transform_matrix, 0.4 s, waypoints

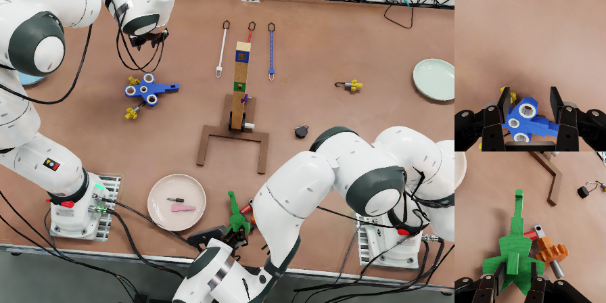R -91 -11 57, 67 -33 -66, 18 -79 58, 35. L 538 376 156, 19 35 -92, 48 -85 -23, 52. Camera -283 21 1153, 39 2 -92, 8 -100 1
right matrix: 0.718 0.180 0.673 -0.091 0.510 -0.793 -0.332 -0.011 0.474 0.581 -0.661 0.057; gripper: 0.035
left matrix: 0.859 0.477 0.186 0.538 0.395 -0.849 0.351 0.376 0.325 -0.228 -0.918 0.156; gripper: 0.052

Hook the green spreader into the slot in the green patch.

right matrix: 0.701 0.184 0.689 -0.087 0.513 -0.801 -0.308 -0.004 0.496 0.569 -0.656 0.056
left matrix: 0.859 0.477 0.186 0.538 0.395 -0.849 0.351 0.376 0.326 -0.228 -0.918 0.157
